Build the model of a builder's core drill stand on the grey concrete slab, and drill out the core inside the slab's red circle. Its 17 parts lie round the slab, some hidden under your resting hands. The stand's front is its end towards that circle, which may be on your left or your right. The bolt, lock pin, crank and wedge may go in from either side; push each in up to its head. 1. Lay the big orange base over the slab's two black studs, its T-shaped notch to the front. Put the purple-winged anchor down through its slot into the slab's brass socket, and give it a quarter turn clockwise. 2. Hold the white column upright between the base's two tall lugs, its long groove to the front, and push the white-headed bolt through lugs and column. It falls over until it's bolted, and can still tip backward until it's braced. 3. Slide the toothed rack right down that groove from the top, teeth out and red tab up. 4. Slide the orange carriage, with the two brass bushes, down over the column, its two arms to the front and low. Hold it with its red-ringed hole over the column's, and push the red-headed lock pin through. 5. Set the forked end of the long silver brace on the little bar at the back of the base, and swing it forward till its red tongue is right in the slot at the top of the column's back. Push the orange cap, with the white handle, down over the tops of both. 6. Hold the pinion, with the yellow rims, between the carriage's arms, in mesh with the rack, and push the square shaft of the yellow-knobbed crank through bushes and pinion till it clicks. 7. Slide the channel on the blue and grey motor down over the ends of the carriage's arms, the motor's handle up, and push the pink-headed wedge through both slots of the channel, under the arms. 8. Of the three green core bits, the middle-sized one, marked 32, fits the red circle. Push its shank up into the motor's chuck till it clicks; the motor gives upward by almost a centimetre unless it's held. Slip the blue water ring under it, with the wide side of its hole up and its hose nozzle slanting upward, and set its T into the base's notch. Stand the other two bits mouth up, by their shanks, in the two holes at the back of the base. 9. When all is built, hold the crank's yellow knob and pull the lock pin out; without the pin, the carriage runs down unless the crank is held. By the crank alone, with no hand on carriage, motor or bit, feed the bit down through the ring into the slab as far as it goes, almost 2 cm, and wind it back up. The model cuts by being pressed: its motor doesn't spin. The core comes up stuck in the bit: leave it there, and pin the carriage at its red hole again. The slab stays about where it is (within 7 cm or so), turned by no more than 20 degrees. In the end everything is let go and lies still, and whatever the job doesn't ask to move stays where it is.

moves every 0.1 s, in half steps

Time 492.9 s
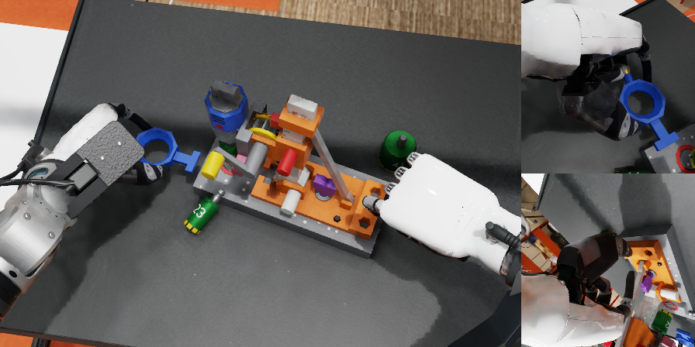C566 R537668312480593530418467548024e561609251 L470675338562575522540493408051e435627265

L514522522503502508490
L511516516503502508490
L512512512501502508490
L516510510501504506490
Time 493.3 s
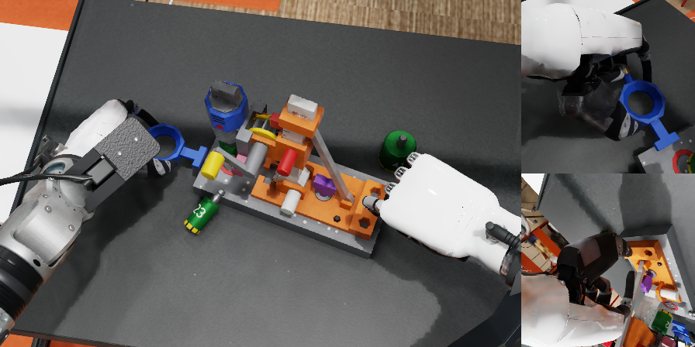C566 R537668312480593530418467548024e561609251 L471678341560577523541495409051e439627268

L517510507501504506490
L517510507503504506490
L519510507503504506490
L513506506503504506490
